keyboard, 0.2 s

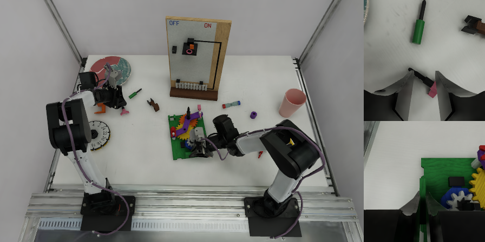R 30 926 371, -90 42 -13, -14 0 99, 8. L -290 917 627, 52 64 57, 81 -16 -56, 34. Camera 962, -1 87 50, 100 1 0

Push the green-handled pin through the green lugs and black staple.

R> x8 L> d5 f11 w15 i5 e3
